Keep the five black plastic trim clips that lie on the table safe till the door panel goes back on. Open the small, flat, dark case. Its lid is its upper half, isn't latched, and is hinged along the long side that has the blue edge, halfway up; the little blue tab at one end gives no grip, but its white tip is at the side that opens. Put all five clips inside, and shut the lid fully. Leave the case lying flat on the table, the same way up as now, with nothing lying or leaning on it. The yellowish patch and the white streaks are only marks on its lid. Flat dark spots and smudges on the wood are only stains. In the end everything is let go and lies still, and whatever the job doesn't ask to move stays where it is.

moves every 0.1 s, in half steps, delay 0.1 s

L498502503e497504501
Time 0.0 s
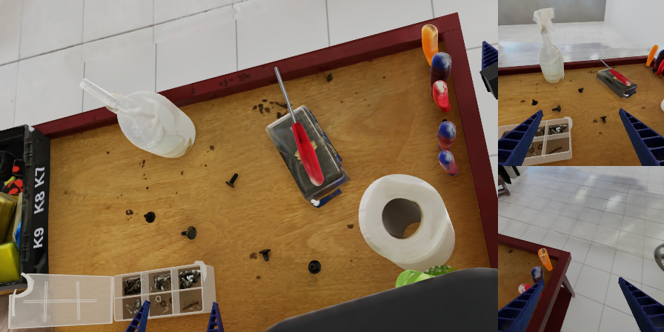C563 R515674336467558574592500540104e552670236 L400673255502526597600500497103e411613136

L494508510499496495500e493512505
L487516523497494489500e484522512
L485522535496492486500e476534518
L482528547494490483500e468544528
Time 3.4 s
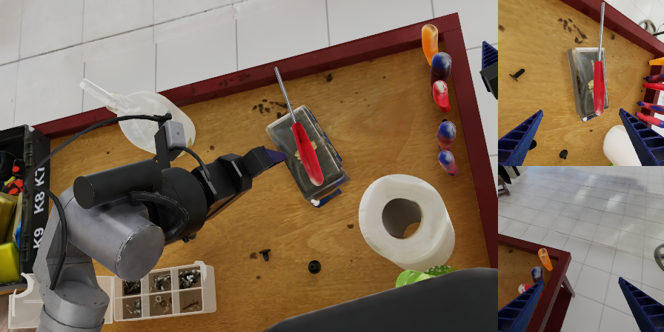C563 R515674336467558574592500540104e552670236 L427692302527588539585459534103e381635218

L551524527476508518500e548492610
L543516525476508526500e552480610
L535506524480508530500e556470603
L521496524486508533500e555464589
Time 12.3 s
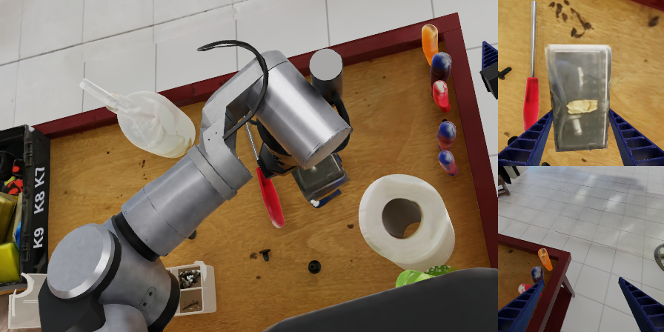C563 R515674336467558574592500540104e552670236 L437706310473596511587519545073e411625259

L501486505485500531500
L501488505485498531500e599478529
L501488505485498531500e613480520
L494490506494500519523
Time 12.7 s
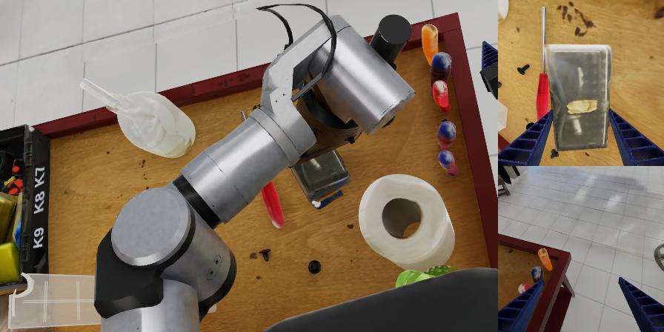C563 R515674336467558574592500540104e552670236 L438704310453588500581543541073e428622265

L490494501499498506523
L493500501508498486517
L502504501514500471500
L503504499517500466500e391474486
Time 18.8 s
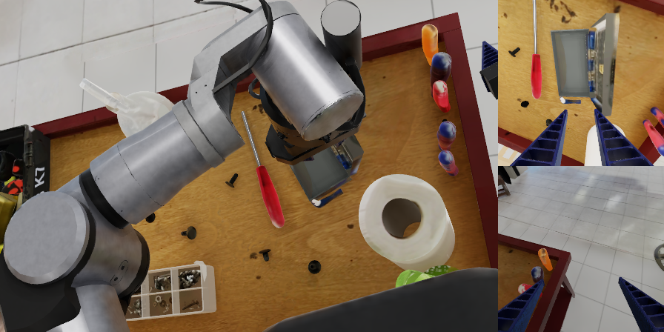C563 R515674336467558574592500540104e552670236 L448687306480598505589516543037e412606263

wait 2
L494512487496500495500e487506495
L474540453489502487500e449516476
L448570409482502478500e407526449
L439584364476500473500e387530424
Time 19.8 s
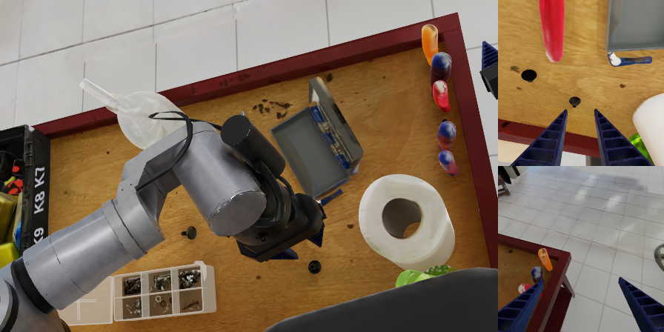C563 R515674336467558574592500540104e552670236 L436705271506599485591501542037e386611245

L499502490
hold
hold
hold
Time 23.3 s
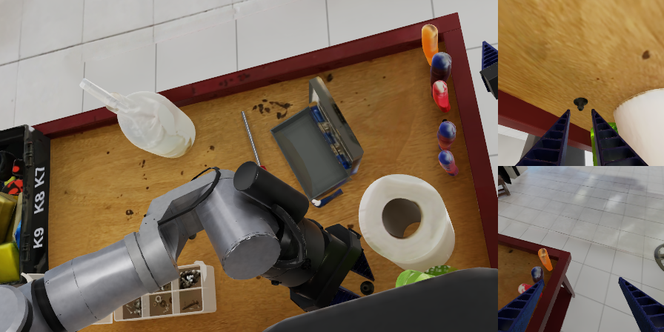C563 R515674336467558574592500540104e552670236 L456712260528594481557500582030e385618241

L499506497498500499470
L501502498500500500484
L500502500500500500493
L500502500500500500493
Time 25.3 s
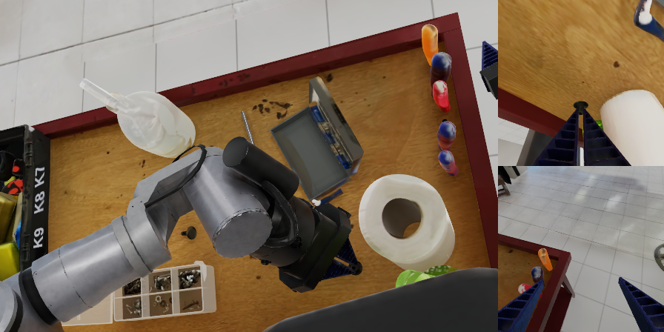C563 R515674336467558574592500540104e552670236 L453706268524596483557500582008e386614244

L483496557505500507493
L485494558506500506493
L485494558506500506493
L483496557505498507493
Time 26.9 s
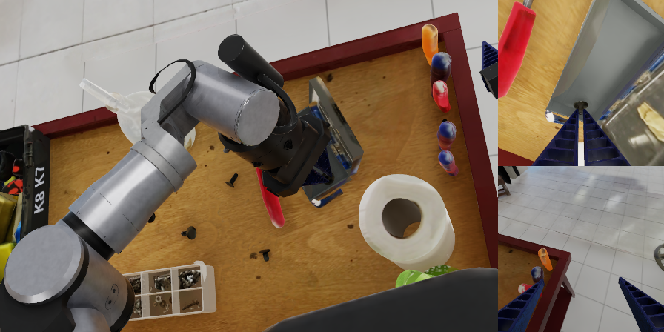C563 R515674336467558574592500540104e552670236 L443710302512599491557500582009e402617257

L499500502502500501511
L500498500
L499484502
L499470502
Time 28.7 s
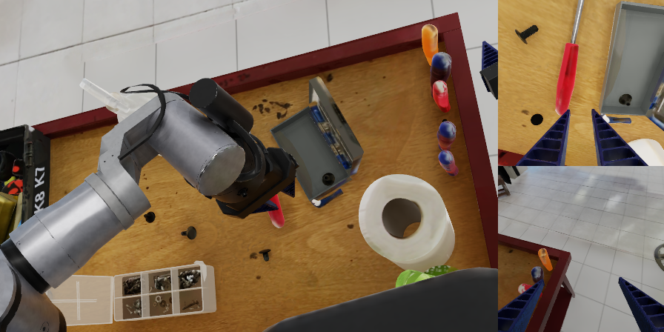C563 R515674336467558574592500540104e552670236 L425706291501600499587500549030e388606247

L455502405500556500500e455462442
L473500418500544500500e468470452
L489500446498526499500e482482471
L498500478498510499500e494494490
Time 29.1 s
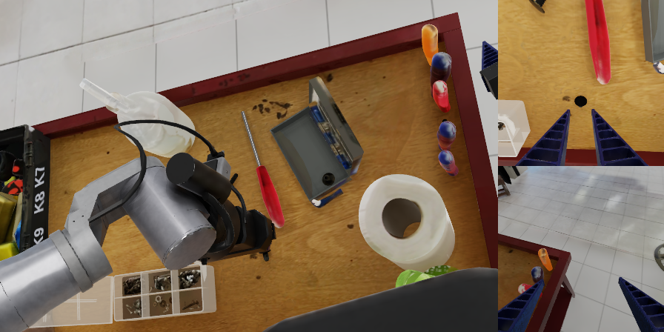C563 R515674336467558574592500540104e552670236 L416706274499600500599501514030e380599237

hold
hold
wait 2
L502522501
L503544502
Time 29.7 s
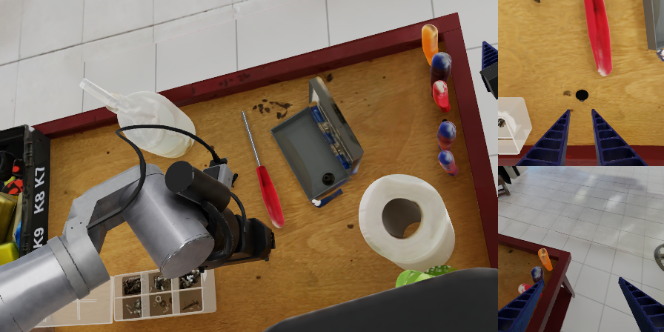C563 R515674336467558574592500540104e552670236 L416706273500600500599500511030e379598236

L503536495
L499520497
L498518499
L499514497500500500469e496518495
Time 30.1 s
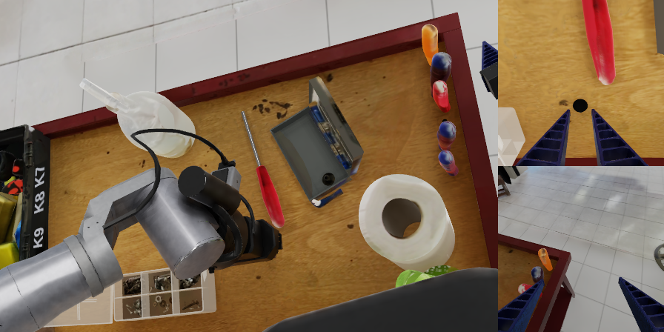C563 R515674336467558574592500540104e552670236 L416712273500600500599500511030e380602237

L499506497500500500469e497514494
L500502500500500500483
L500500500500500500493
L500500500500500500493
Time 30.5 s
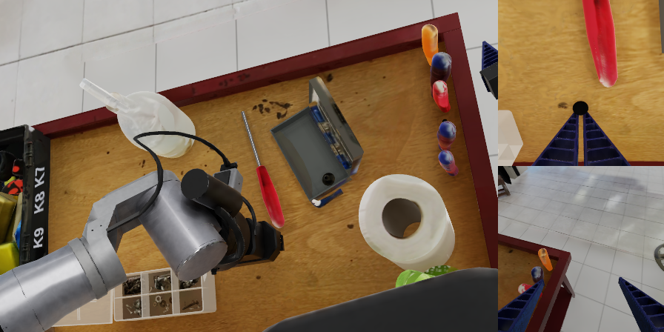C563 R515674336467558574592500540104e552670236 L416713273500600500599500511007e380603237

L500500500500500500493
L498492499
L498484499
L502464501
L503448502
L501464505
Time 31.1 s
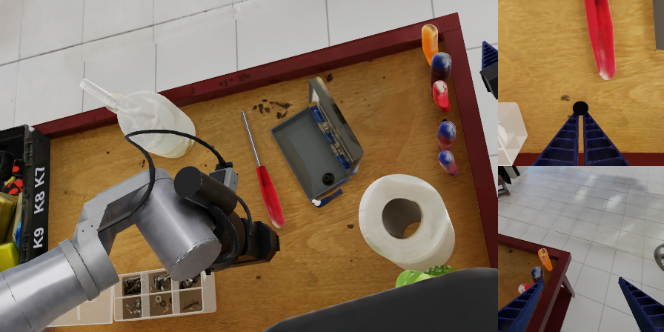C563 R515674336467558574592500540104e552670236 L416708272500600499599500511007e379601236

L501488503
hold
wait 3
L512500519503500502493
L524500539508500502493
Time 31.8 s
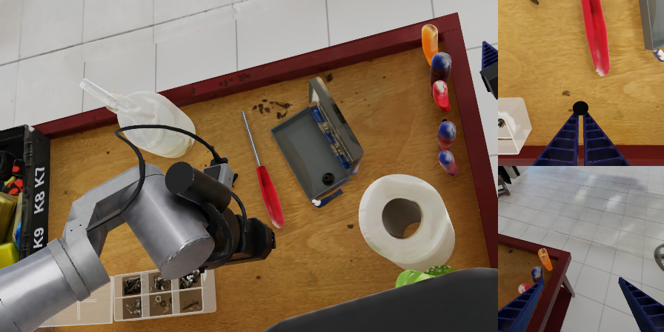C563 R515674336467558574592500540104e552670236 L417705273500600500599500511007e379599236

L527500550509502500493
L524500551509500500493
L524500551509500500493
L527500550509500500493
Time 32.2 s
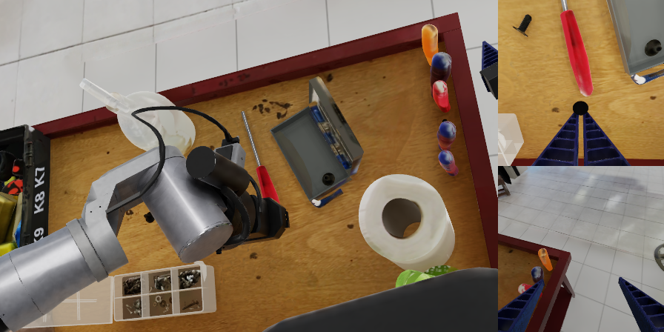C563 R515674336467558574592500540104e552670236 L421706282498600505599501511007e383601241

L527500550509500500493
L530498549509500500493
L530498549509500500493
L531498547509500500493
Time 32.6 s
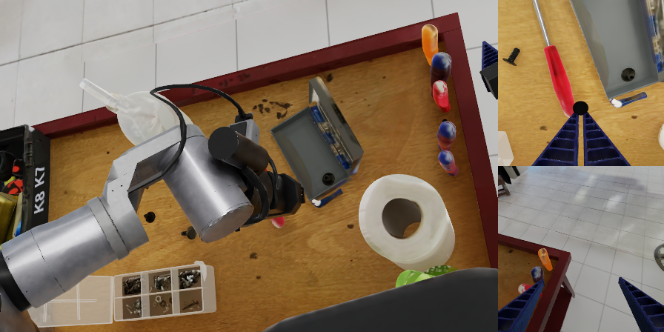C563 R515674336467558574592500540104e552670236 L428706292498599512599501510007e388603247

L530498545507500499493
L532496546507500499493
L533498547509498500493
L535500543510498499493
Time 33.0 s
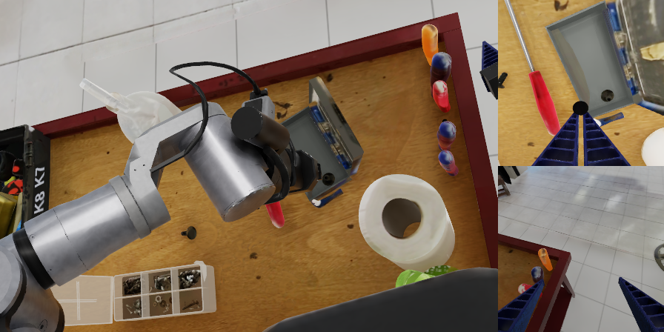C563 R515674336467558574592500540104e552670236 L433705300497599516599501511007e392605251

L526518531505500499493
L516532521
L505534507
L502526501
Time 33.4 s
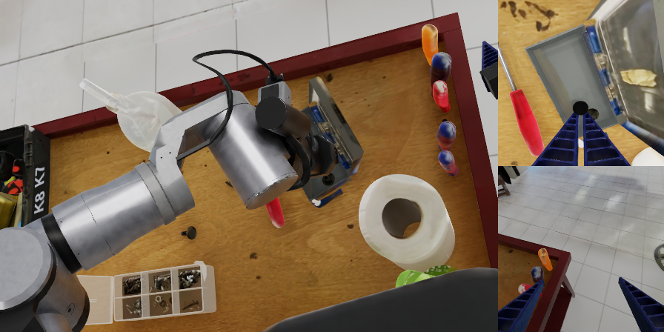C563 R515674336467558574592500540104e552670236 L438709306498598520599500511007e397608255

L500512500502500501514
L500504500502500501514
L503500499500500500511
hold
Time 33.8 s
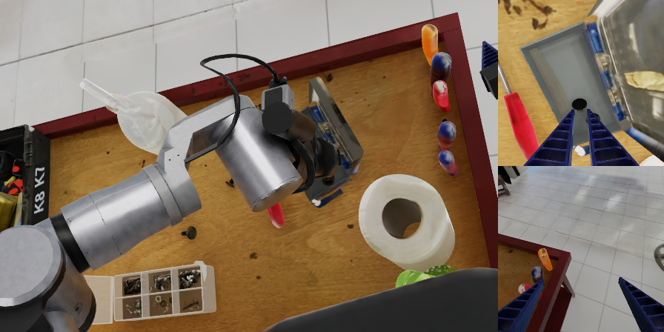C563 R515674336467558574592500540104e552670236 L438711306497598520599501511020e398609255

L500484500
L500470500
L489456499499494497511
L481452494498488496511
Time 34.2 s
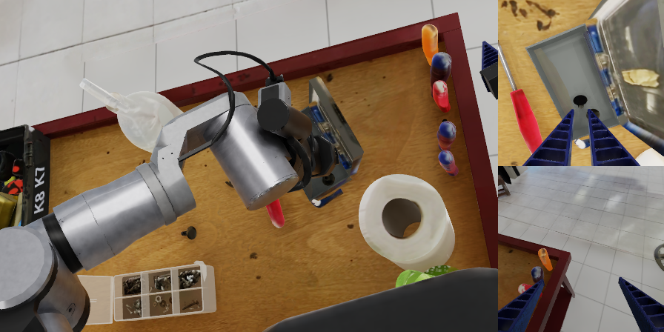C563 R515674336467558574592500540104e552670236 L437708305498598520599500512022e396607254

L468458491498480496506
L466464487498476496500
L475480491498486499500
L494492499
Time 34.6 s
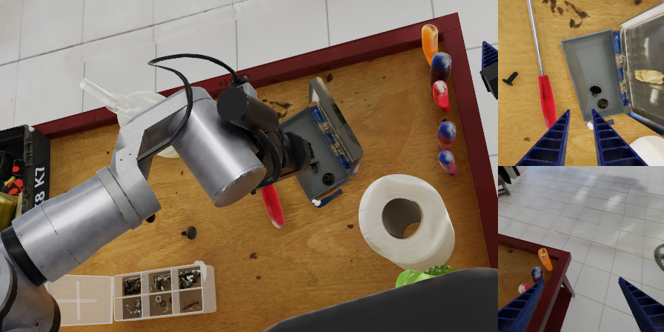C563 R515674336467558574592500540104e552670236 L431700303497598517597498526030e392602251

hold
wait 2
L472504496498482496500e486504488
L397520476488436489500e456510456
L309536444481386485500e429516418
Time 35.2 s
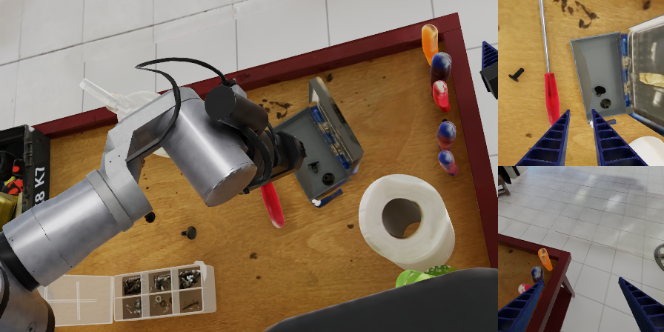C563 R515674336467558574592500540104e552670236 L423701301499599513589495545030e387602245

L262536417479362488500e421512395
L280524405483374490500e439504401
L351510427490416497500e463498431
L438504467497466501500e486498471
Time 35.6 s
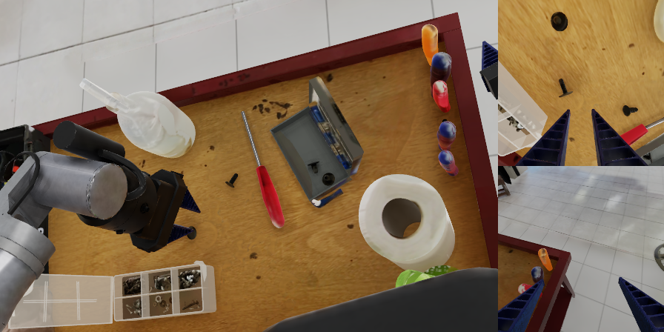C563 R515674336467558574592500540104e552670236 L384706286500600501530499595030e376603230

L495500497501494498500
hold
hold
hold
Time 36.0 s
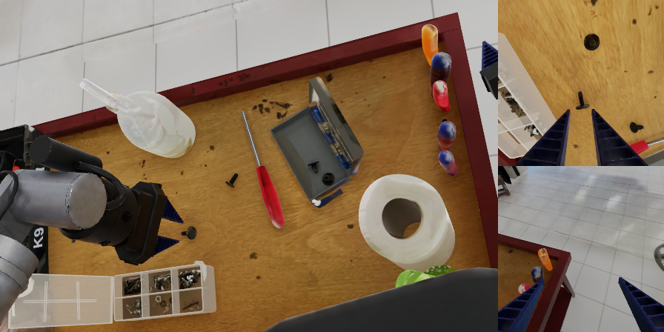C563 R515674336467558574592500540104e552670236 L380706284501600500522500598030e374604227

L500522500
L500544500
L503536495
L499520497
L497518501
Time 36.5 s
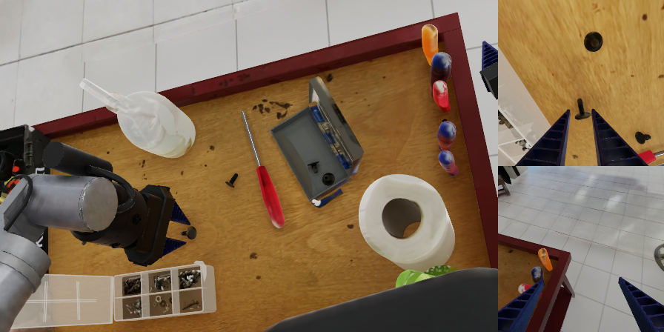C563 R515674336467558574592500540104e552670236 L380711284501600501522499598030e375606228

L499514497497500501469
L500506496497500501469
L501502498500500500483
L498500499500500500495
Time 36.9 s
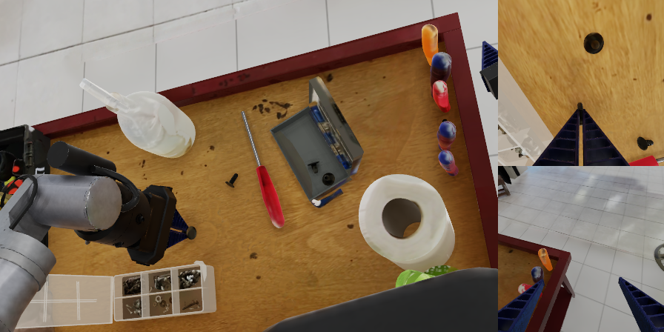C563 R515674336467558574592500540104e552670236 L380713284501600500522500598006e375607229

L498500499500500500495
L498502499500500500495
L500492500
L501482498
L500462500
L501448503
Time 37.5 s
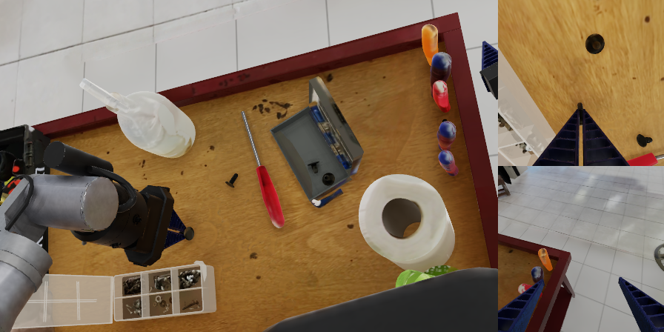C563 R515674336467558574592500540104e552670236 L380710283500600499522500598006e375606228

L501464505
L504488505
hold
hold
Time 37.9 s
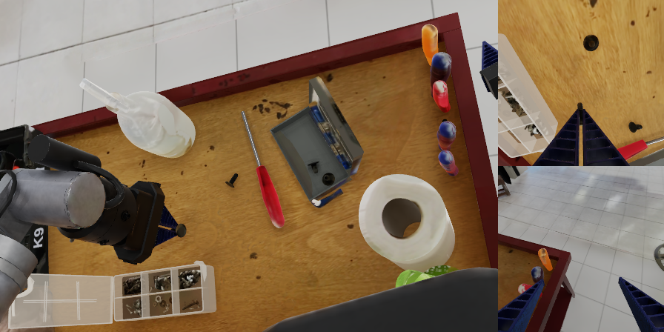C563 R515674336467558574592500540104e552670236 L379705284500600500522500598006e374603227

hold
L525500509499508502495
L549500519501518503495
L560500525502522501495
L553498521501520503495
L551496520502520504495
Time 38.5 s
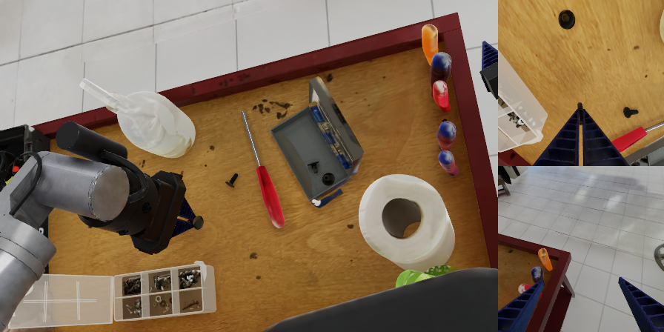C563 R515674336467558574592500540104e552670236 L389705287499600501533500594006e376604231

L554496519502520504495
L554496519502522504495
L555496520502522504495
L554494519504520505495
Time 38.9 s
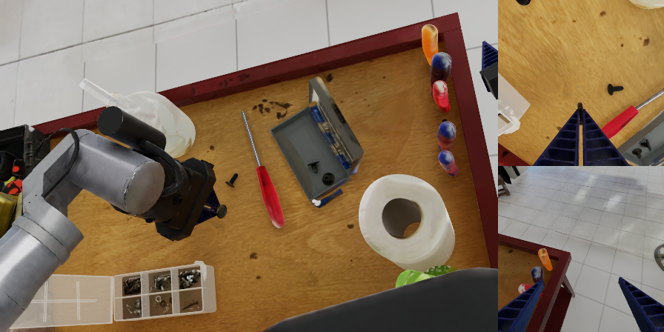C563 R515674336467558574592500540104e552670236 L401704292496600503548499588006e380604237

L555492517505522503495
L552494522505524503495
L549496528504522505495
L541500537504522505495
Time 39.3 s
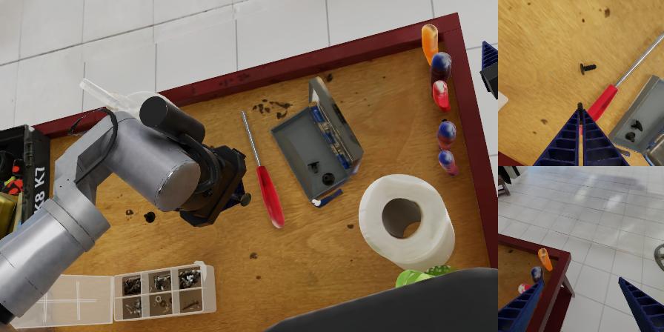C563 R515674336467558574592500540104e552670236 L411703296494600507560498580006e383604242

L533504544504520505495
L528504548504518505495
L531504547504520505495
L530502549505520507495
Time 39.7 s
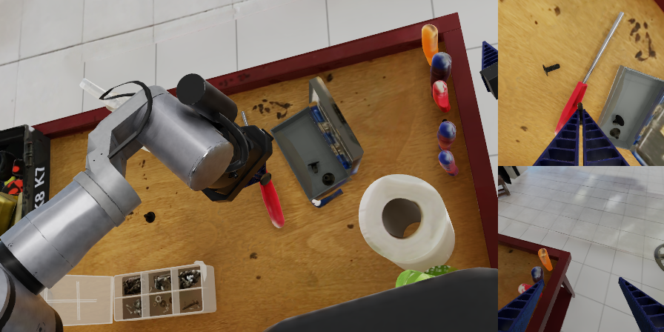C563 R515674336467558574592500540104e552670236 L419704305493599511571498570006e390606249

L532502548505520507495
L533502547505520507495
L533502544505520507495
L525520533504514505495
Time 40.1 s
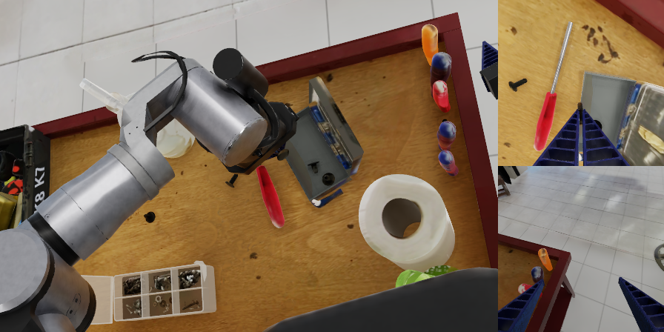C563 R515674336467558574592500540104e552670236 L426704314490598515581499558006e398609255

L516534521502508504495
L505528507
L501520503
L496518502
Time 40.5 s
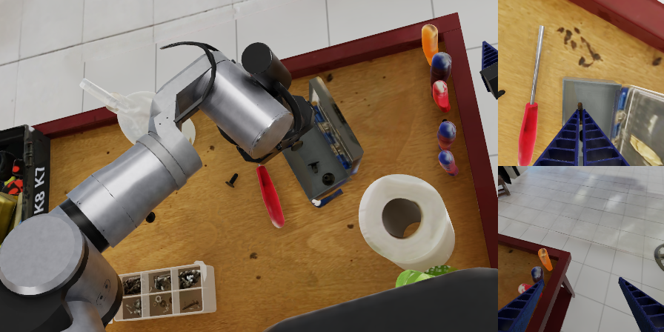C563 R515674336467558574592500540104e552670236 L429709318489598517584500554006e403612258

L498514499500500500514
L499504502500500500514
L499500502500500500511
L500498500
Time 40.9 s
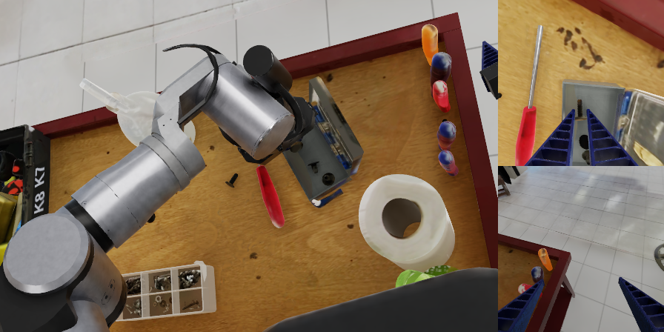C563 R515674336467558574592500540104e552670236 L429711318489598517584500554018e404613258

L500484500
L500470500
L500468504501500498512
L501474503501500498512
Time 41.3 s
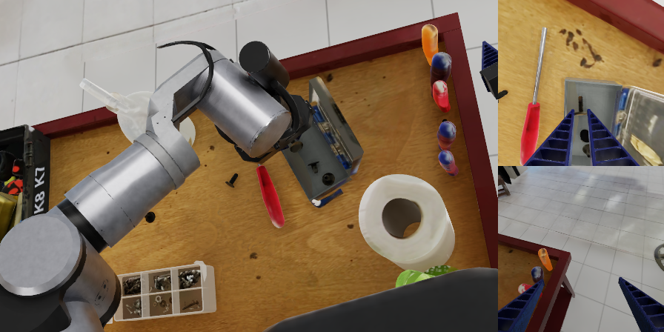C563 R515674336467558574592500540104e552670236 L429707318489598517584500554021e403611258

L499484502500500500507
L502494501
hold
hold
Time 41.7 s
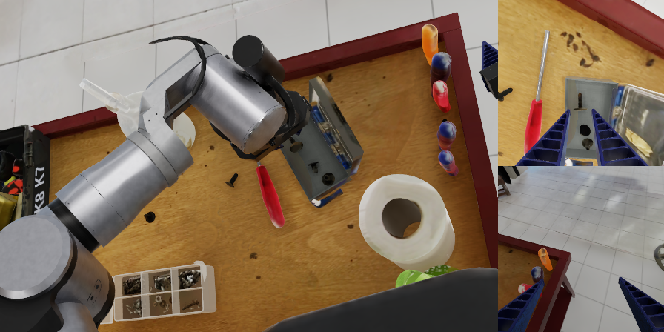C563 R515674336467558574592500540104e552670236 L429705318489598517584500554030e400608257

hold
L481498496502496501500e488494493
L434496479503486506500e461480476
L380494452507472511500e433466452
L359494424506464510500e419456433
L369496402503464506500e422454423
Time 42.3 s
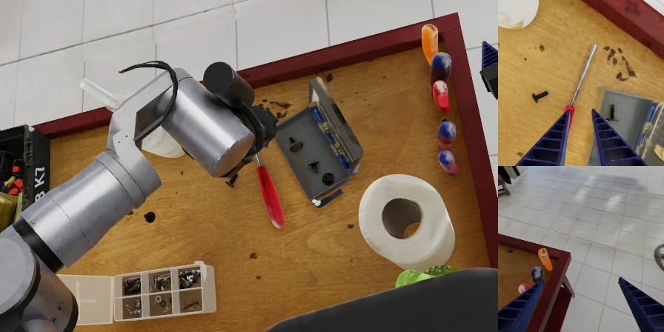C563 R515674336467558574592500540104e552670236 L412704311482597518575502566030e393605251

L399496406502468504500e438460428
L442500432502480501500e461474450
L483500474e486490480
L500500496
